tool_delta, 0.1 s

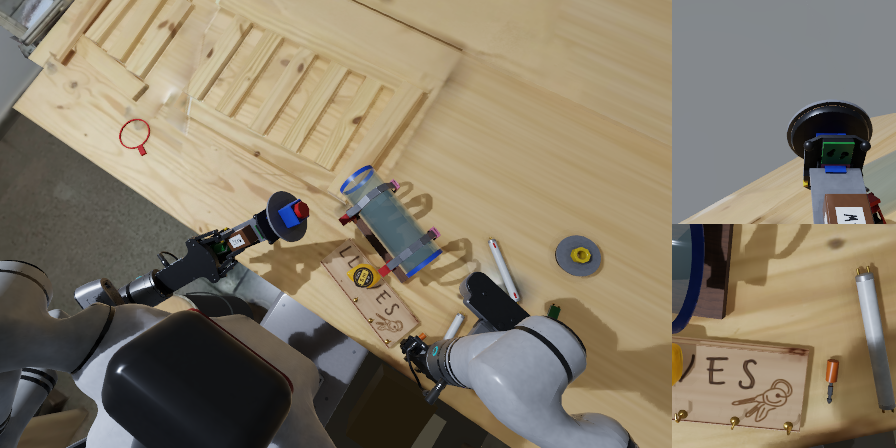R 73 634 -114, -19 97 -18, 71 1 -70, 20. L -244 576 86, 87 4 50, 45 40 -80, 30. Camera 763, -10 97 20, 99 10 0

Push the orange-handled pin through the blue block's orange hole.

R500502502499500499499 L500500500500500500470
